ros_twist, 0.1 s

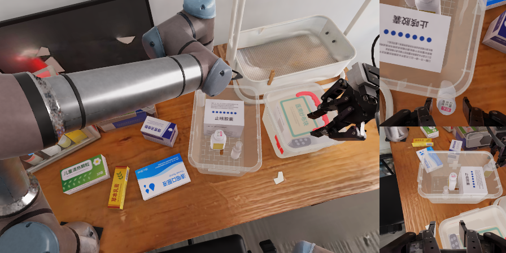R 349 -228 268, -2 42 -91, 100 4 0, 41. L 557 68 104, -1 0 -100, -21 98 0, 52. Camera 74 6 747, 44 11 -89, 13 -99 -5

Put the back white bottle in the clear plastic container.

right_twist: {linear: {x: 0.000, y: 0.000, z: 0.000}, angular: {x: 0.00, y: 0.00, z: 0.00}}
right_gripper: {position: 0.042}
left_twist: {linear: {x: 0.000, y: 0.000, z: 0.000}, angular: {x: 0.00, y: 0.00, z: 0.00}}
left_gripper: {position: 0.052}
